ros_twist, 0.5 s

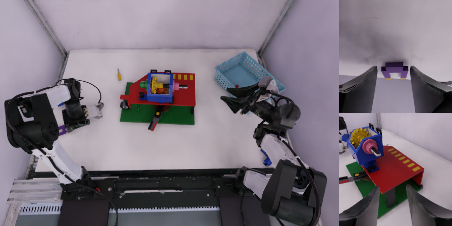R 296 -240 251, 61 78 12, 79 -61 0, 39. L 283 441 18, -10 25 -96, -93 -36 1, 46. Camera -89 -10 837, 47 -2 -88, -2 -100 1

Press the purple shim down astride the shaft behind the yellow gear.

right_twist: {linear: {x: 0.000, y: 0.000, z: 0.000}, angular: {x: 0.00, y: 0.00, z: 0.00}}
right_gripper: {position: 0.039}
left_twist: {linear: {x: 0.000, y: 0.001, z: 0.001}, angular: {x: 0.00, y: 0.00, z: 0.00}}
left_gripper: {position: 0.046}
